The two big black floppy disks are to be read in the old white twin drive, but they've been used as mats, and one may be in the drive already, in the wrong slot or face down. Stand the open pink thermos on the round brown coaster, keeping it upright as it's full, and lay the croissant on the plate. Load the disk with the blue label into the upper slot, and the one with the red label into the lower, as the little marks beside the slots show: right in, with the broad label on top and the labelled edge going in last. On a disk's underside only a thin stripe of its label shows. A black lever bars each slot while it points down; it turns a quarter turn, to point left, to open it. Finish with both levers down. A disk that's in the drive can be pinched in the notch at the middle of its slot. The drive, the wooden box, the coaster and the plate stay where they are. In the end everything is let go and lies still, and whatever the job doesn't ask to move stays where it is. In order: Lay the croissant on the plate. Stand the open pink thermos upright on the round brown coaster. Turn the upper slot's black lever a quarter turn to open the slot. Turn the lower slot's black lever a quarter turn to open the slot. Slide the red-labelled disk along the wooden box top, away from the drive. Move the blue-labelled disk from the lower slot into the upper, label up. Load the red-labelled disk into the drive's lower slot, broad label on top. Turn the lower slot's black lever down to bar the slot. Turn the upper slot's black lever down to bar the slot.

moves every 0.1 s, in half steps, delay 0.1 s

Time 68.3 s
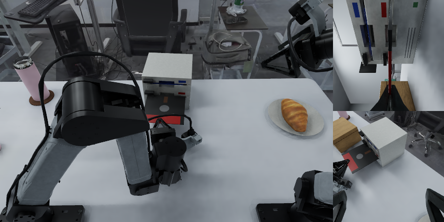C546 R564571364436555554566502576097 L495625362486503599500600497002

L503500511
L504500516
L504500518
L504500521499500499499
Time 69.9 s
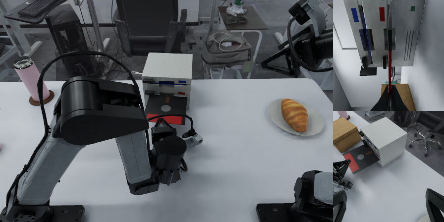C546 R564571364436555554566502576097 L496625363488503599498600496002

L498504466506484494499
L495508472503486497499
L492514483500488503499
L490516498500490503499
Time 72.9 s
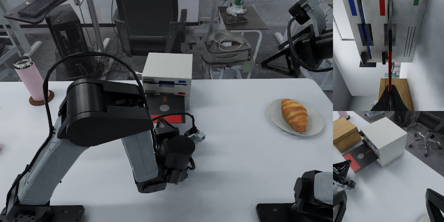C546 R564571364436555554566502576097 L496625363479502598501600498002

L502494520497508503499
L504496516497508503499
L504496516497508503499
L504496516499508501499
L504494516499508501499
L504496516497508503499
L504496516499508501499
L504494516499508501499
L510496507499508501499
L516498502497510500499
L520498498499510499499
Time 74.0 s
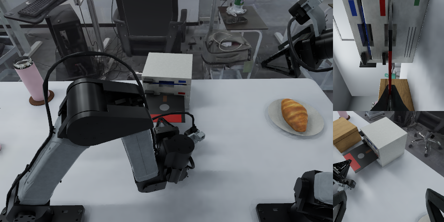C546 R564571364436555554566502576097 L496625364479502598500600498002

L524498493500512497499
L523498492499512499499
L518498496499512499499
L518498496499512499499
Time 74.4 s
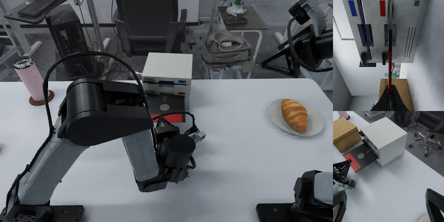C546 R564571364436555554566502576097 L497625364478502598501600498002

L518498496499512499499
L518498496499512499499
L518498496499512499499
L518498496499512499499
L517498498499512499499
L516498496499510499499
L510498499500508500499
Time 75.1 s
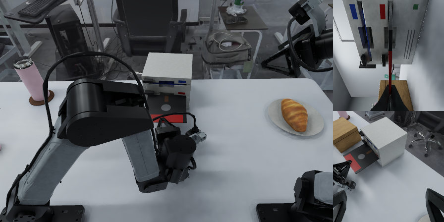C546 R564571364436555554566502576097 L498625363480502598501600498002

L508498500500506500499
L508500500
L508500500
L508500500
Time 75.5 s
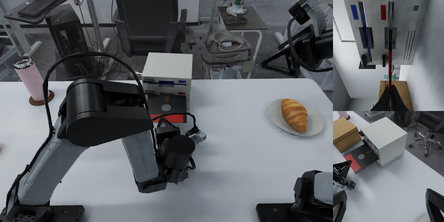C546 R564571364436555554566502576097 L498625363481502598502600498002

L508500500
L508500500
L504500504
L501498510
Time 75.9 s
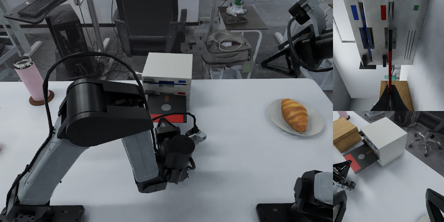C546 R564571364436555554566502576097 L498625363481502598500600498002

L501500516
L498498521
L497498525497502500499
L494500525
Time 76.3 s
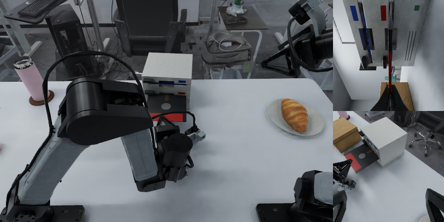C546 R564571364436555554566502576097 L497625365483503598500600497002

L491496525499502499499
L491498525
L491498520
L491498514
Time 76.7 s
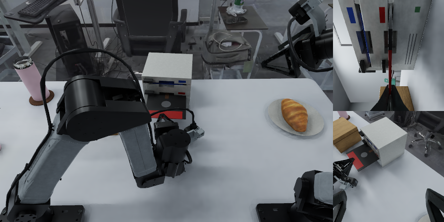C546 R564571364436555554566502576097 L497625368484503599500600496002

L490498510
L491498508
L491498508
L491498508
L490498507
L491498505
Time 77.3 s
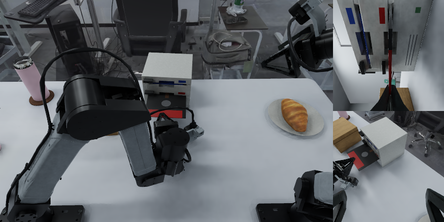C546 R564571364436555554566502576097 L497625369485504599500600496002

L493500504
L491498503
L493500501
L494500500
L494500500
L496500499
L496500499
L494500500
L494500500
L496500499
L496500499
L496500499
L494500500
L494500500
L496500499
L496500499
L494500500
L495500521501500499499
L496502540503504500499
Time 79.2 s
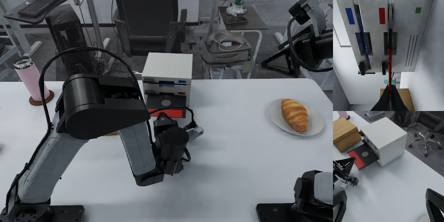C546 R564571364436555554566502576097 L497625369486504599500600496002

L497504561503506500499
L500506569504504501499
L509506572
L511508575507500502499
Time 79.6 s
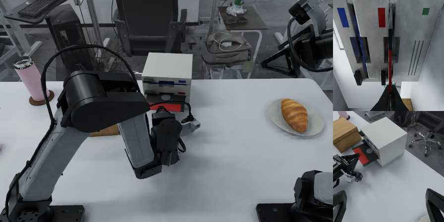C546 R564571364436555554566502576097 L497625379489503599500600497002

L508508575506498500499
L508506575
L509504567
L507504560
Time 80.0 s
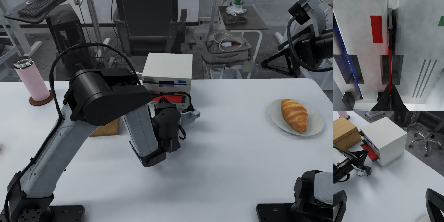C546 R564571364436555554566502576097 L498625390489502599501600498002

L505506548
L503506541
L502506528
L500506520
